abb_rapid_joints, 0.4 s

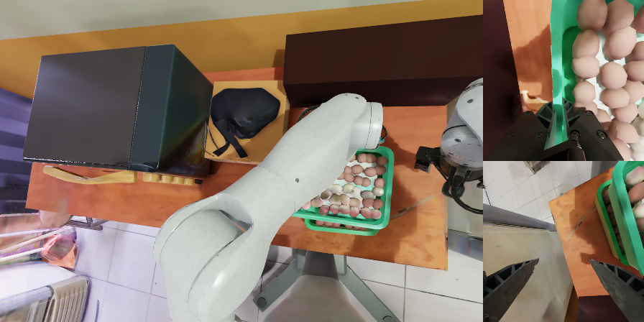R joints -117 67 103 -102 37 -42 69, 337 -271 217, -22 -21 -95, 36 89 -28, 81. L joints 137 102 -123 -79 -92 30 -49, 419 -48 148, 4 0 -100, -99 10 -4, 4. Camera 290 -6 855, 13 30 -95, 3 -95 -30
T_ROB_R: MoveAbsJ [-117.4,67.2,103.0,-102.1,37.1,-41.9,68.6], vmax, fine, tool0;
T_ROB_R: g_MoveTo 81.4;
T_ROB_L: MoveAbsJ [136.8,102.1,-123.2,-79.2,-92.4,29.6,-48.5], vmax, fine, tool0;
T_ROB_L: g_MoveTo 4.0;

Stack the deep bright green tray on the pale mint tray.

T_ROB_R: g_MoveTo 82.6;
T_ROB_L: MoveAbsJ [141.4,104.1,-125.3,-77.0,-94.9,34.3,-46.3], vmax, fine, tool0;
T_ROB_L: g_MoveTo 0.0;
